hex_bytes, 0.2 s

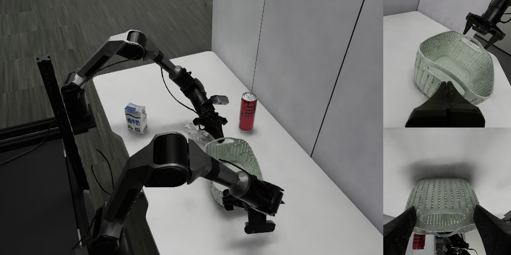R 139 825 626, -12 78 61, -98 -1 -17, 79. L 92 826 867, 40 32 -86, -73 -45 -51, 0. Camera 912, 0 67 75, 100 0 0

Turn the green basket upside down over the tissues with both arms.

7708068687C27D07FA33E81F8598BD7977F3825FFF
